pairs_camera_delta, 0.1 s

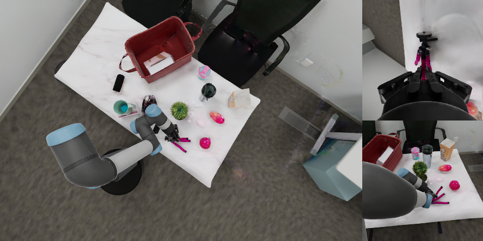R -21 117 1094, 46 60 66, 26 -80 54, 9. Camera 1154, 1 -4 -100

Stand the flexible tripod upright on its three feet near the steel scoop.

position x=+0 y=-1 z=-9 grip=-9
